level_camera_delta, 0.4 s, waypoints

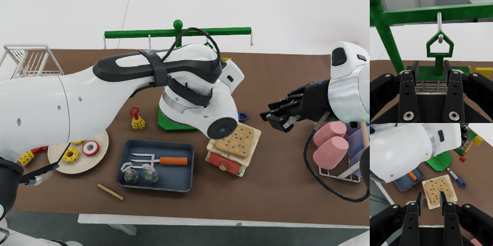R 194 462 313, -42 82 39, 68 0 74, 32. L 55 561 590, -7 31 95, 100 7 5, 42. Camera 856, 0 85 52, 100 0 0

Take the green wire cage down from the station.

R500500500500500500500 L512507520499502499501
